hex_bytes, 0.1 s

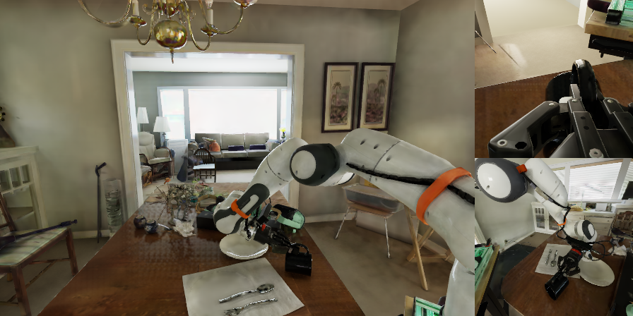R 222 510 802, 90 34 -27, -28 -1 -96, 16. Camera 605, 0 18 98, 100 0 0

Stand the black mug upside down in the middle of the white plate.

8747FB7C97F67D580DFF3
